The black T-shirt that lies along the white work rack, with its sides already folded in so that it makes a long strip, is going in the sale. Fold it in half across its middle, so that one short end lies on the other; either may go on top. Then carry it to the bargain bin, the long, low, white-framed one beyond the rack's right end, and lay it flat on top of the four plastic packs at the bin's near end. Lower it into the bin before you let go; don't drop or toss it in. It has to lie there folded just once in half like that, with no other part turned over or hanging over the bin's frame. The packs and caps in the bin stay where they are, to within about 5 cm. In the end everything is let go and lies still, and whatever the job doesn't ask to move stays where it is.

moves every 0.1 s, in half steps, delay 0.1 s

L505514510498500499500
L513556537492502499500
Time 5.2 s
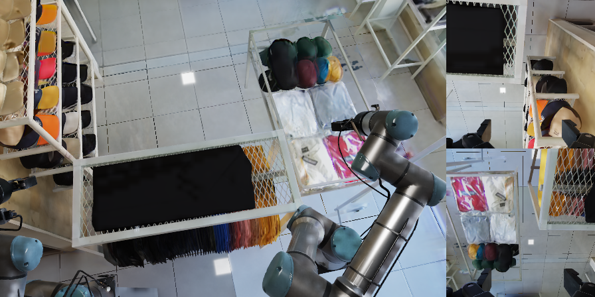C567 R602751383491587548402499482088 L337749330489586549402500478087

L528620576482504497500
L546698608470506495500
L541678593474506494500
L552736598466506493500
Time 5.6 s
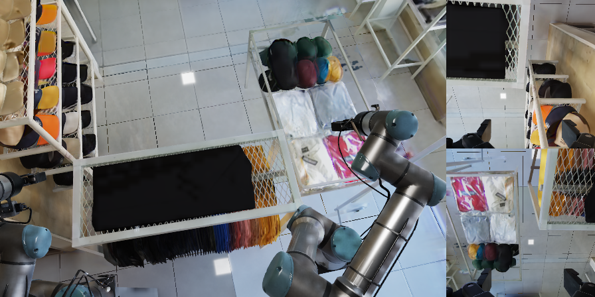C567 R602751383491587548402499482088 L339761338490589544402499480087

L559790585459506490500
L548744564466506493500
L554790543461506491500
L539716522470504495500
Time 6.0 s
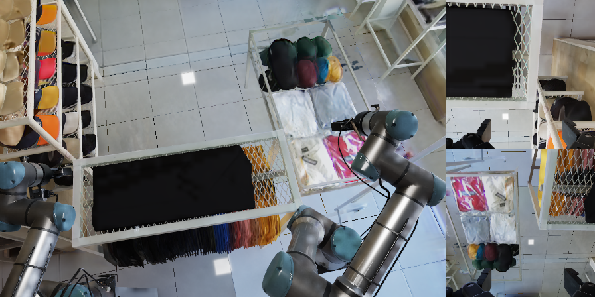C567 R602751383491587548402499482088 L346791349494595530402499482087

L543754500464504492500
L543776472460504493500
L534724468468504494500
L533726448468504494500
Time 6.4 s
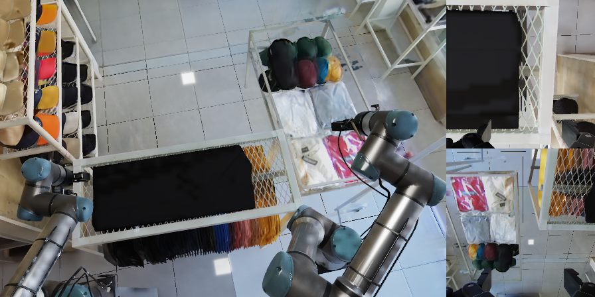C567 R602751383491587548402499482088 L351821350497599516401500484087

L526698439470502495500
L521662442475502497500
L515614456482502497500
L509570471488500497500
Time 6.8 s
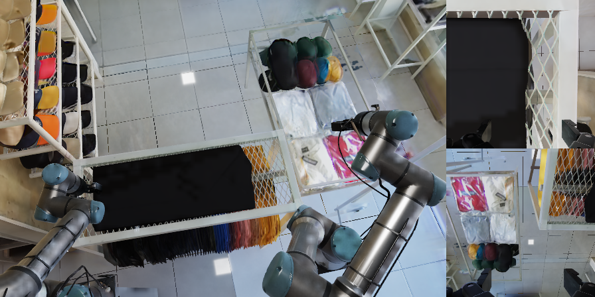C567 R602751383491587548402499482088 L354845344499600504401500485087

L507538483494500500500
L503518493
L501508496
L501504498
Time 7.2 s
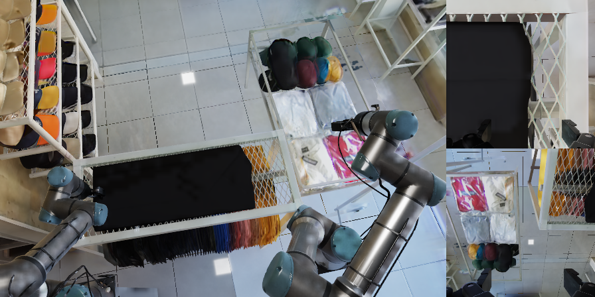C567 R602751383491587548402499482088 L355851341500600500401500485087

hold
hold
hold
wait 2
L496510499501500498460
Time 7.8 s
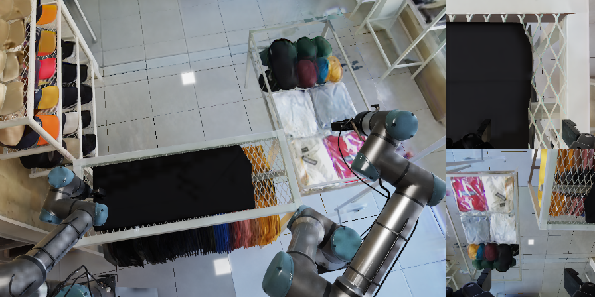C567 R602751383491587548402499482088 L355852341500600500401500485087

L494520500501502498460
L492522499501502498460
L492518499
L494512498500500500460
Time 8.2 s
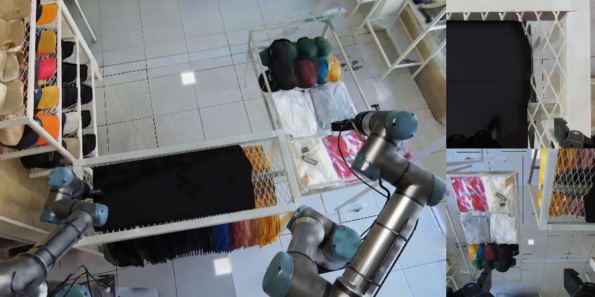C567 R602751383491587548402499482088 L354853341500600500401500486064

L496506499500500500460
L498504499500500500460
L498502499500500500460
L500502500500500500466
